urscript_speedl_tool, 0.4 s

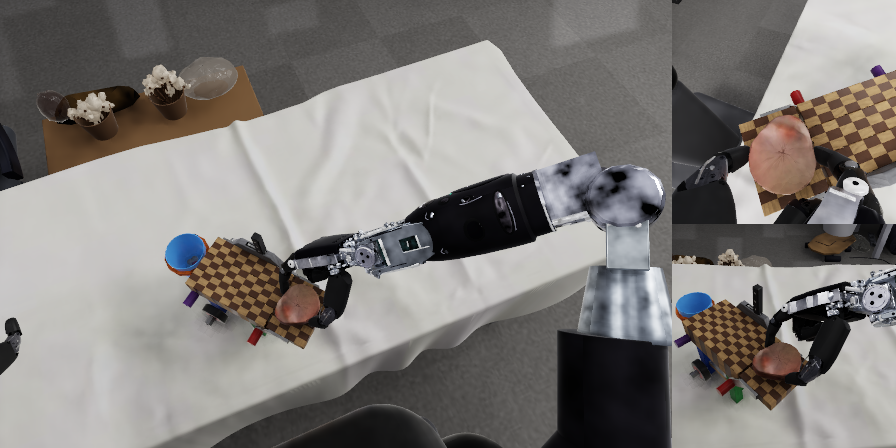R -49 614 180, -46 78 -43, -67 1 74, 54, tips 28 2 146, 17 77 143, 2 26 75, -14 30 76, -32 34 79. L -491 631 172, -19 60 78, -28 -79 54, 36, tips -16 18 141, -5 78 137, 6 33 70, 22 35 69, 39 39 70. Camera 764, 1 89 45, 100 -1 0

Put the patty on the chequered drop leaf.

speedl(in_tool([-0.012, 0.000, 0.014, -0.04, -0.08, -0.05]), a=5) # right
rq_move(238) # right
set_thumb([0.000, 0.000, 0.000]) # right
set_index([0.000, 0.000, 0.000]) # right
set_middle([0.000, 0.000, 0.000]) # right
set_ring([0.000, 0.000, 0.000]) # right
set_little([0.000, 0.000, 0.000]) # right
speedl(in_tool([0.000, 0.000, 0.000, 0.00, 0.00, 0.00]), a=5) # left
rq_move(157) # left
set_thumb([0.000, 0.000, 0.000]) # left
set_index([0.000, 0.000, 0.000]) # left
set_middle([0.000, 0.000, 0.000]) # left
set_ring([0.000, 0.000, 0.000]) # left
set_little([0.000, 0.000, 0.000]) # left
